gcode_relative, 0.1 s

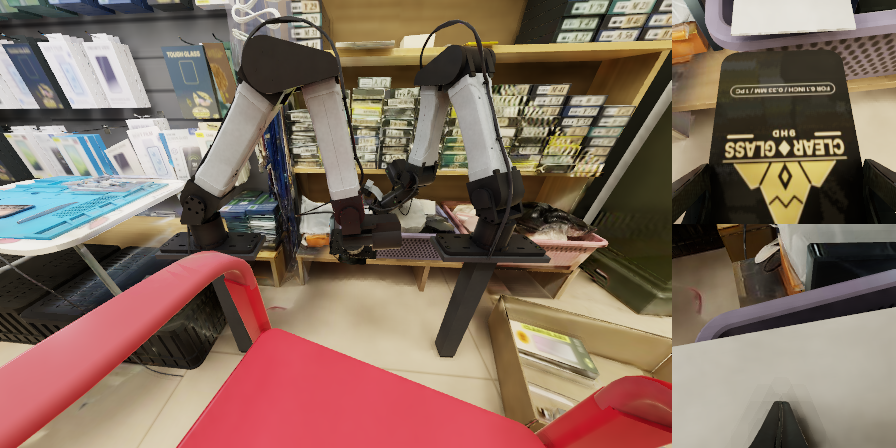R 277 -66 306, 17 72 -67, 96 -27 -5, 0. L 124 -23 299, 75 -8 -66, -13 -99 -3, 75. Camera -393 12 669, 87 3 -50, 3 -100 -1

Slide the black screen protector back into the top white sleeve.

T2 G91 G1 X-1.2 Y0.0 Z2.5 A0.0 B0.0 C0.0 S64.6
